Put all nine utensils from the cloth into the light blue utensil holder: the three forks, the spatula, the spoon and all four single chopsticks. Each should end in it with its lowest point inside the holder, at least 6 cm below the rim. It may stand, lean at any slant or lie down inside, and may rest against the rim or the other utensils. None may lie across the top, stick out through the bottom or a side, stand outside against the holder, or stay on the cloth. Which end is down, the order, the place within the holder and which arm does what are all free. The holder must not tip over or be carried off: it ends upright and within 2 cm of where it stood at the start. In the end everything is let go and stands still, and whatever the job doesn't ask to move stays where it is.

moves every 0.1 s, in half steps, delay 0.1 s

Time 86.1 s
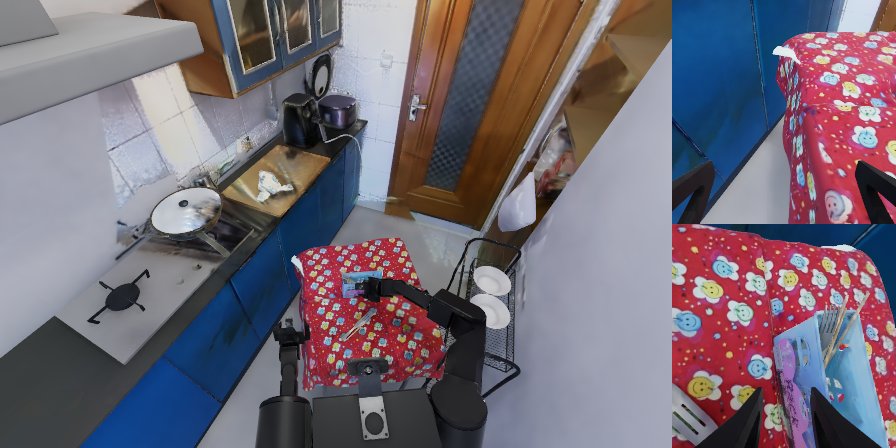C546 R526783419445576536504460591035e612721361 L453791389492539592600500509099e450785268

R469500455502478470500
R471504456502478470500
R476504459502480470500
R478504460502480470500
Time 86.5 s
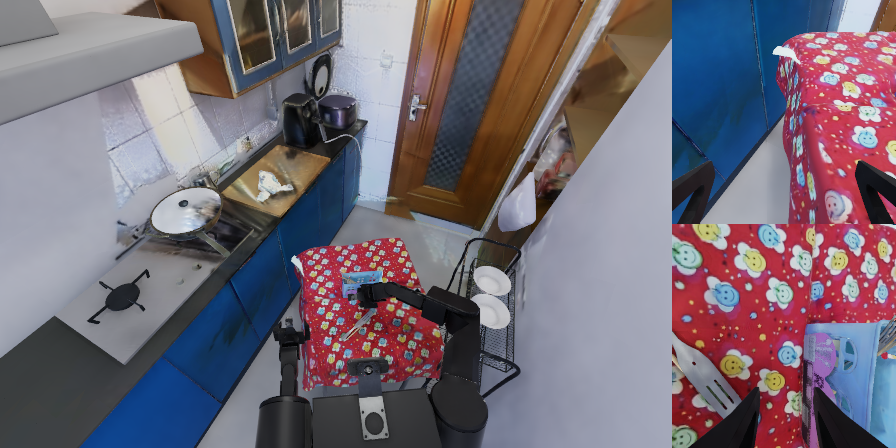C546 R523789410462588529483463591038e606719365 L453791389492539592600500509099e450785268

R476504459502480470500
R475504456500480469500
R475506456499480470500
R478506460500480469500e452498516
